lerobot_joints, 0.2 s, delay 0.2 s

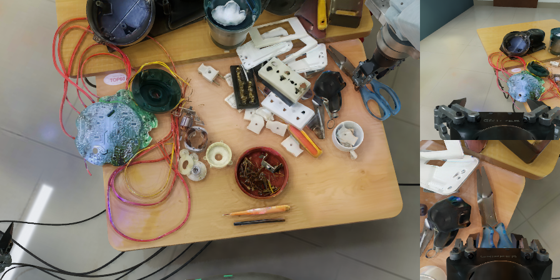R joints 33 69 -146 55 130 -28 -23, 528 -391 14, -1 0 -100, 37 -93 0, 55. L joints 108 -78 -74 -135 -15 34 41, 300 347 249, 79 -18 -59, -25 -97 -4, 104. Camera 132 8 1073, 28 -4 -96, -14 -99 0
{"right_j1.pos": 32.6, "right_j2.pos": 69.0, "right_j3.pos": -145.9, "right_j4.pos": 54.7, "right_j5.pos": 129.8, "right_j6.pos": -27.5, "right_j7.pos": -22.8, "right_grip.pos": 53, "left_j1.pos": 108.0, "left_j2.pos": -77.9, "left_j3.pos": -73.6, "left_j4.pos": -135.3, "left_j5.pos": -15.1, "left_j6.pos": 33.7, "left_j7.pos": 41.0, "left_grip.pos": 100}

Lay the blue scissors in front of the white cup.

{"right_j1.pos": 32.8, "right_j2.pos": 69.0, "right_j3.pos": -145.8, "right_j4.pos": 55.2, "right_j5.pos": 130.1, "right_j6.pos": -27.0, "right_j7.pos": -22.1, "right_grip.pos": 26, "left_j1.pos": 108.0, "left_j2.pos": -77.9, "left_j3.pos": -73.6, "left_j4.pos": -135.3, "left_j5.pos": -15.1, "left_j6.pos": 33.7, "left_j7.pos": 41.0, "left_grip.pos": 100}
